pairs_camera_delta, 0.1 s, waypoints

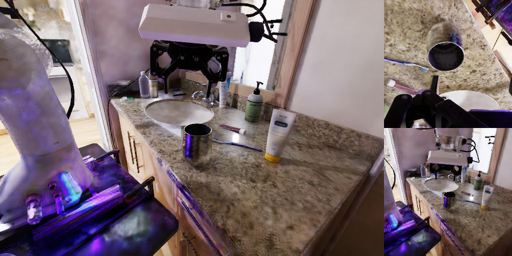R -11 -77 380, -7 68 73, -100 -9 -2, 88. Camera 325, 2 -89 -45

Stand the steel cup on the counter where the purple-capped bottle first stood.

done
